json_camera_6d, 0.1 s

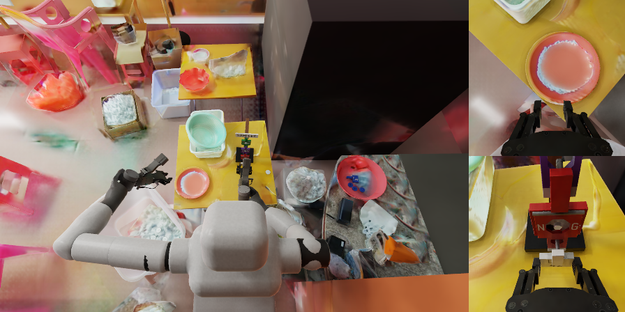R 59 57 1488, 5 -54 84, 100 6 -2, 43. L -342 107 1303, 41 1 91, 71 62 -32, 30. Camera 1414, 0 -46 -89
{"right": {"position": [0.059, 0.057, 1.488], "rotation": [0.040, -0.840, -0.541, 0.998, 0.061, -0.022], "gripper": 0.043}, "left": {"position": [-0.342, 0.107, 1.303], "rotation": [0.575, -0.781, -0.244, 0.710, 0.625, -0.324], "gripper": 0.030}}

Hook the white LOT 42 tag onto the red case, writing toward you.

{"right": {"position": [0.059, 0.053, 1.489], "rotation": [0.041, -0.839, -0.543, 0.998, 0.062, -0.021], "gripper": 0.032}, "left": {"position": [-0.342, 0.107, 1.303], "rotation": [0.575, -0.781, -0.244, 0.710, 0.625, -0.325], "gripper": 0.030}}
